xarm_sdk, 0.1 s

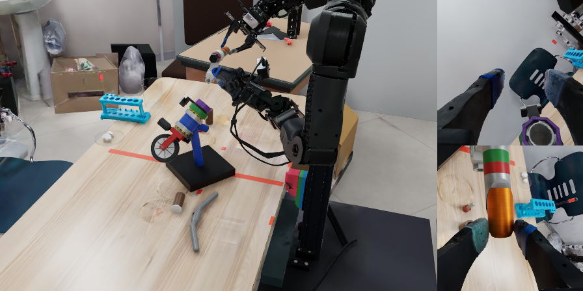R 344 -260 256, 49 69 -53, 80 -11 59, 23. L 300 -35 274, 92 -33 18, -6 -61 -79, 38. Camera -55 1004 776, 27 -79 -55, -95 -32 0
right.set_servo_cartesian([343.9, -259.6, 256.2, 131.7, -37.5, 116.3])
right.set_gripper_position(214)
left.set_servo_cartesian([299.7, -34.6, 273.8, -76.9, -35.8, -117.6])
left.set_gripper_position(346)

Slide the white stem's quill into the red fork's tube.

right.set_servo_cartesian([339.2, -206.2, 237.9, 124.7, -49.5, 118.8])
right.set_gripper_position(0)
left.set_servo_cartesian([302.1, -33.8, 273.8, -77.3, -37.7, -116.7])
left.set_gripper_position(358)
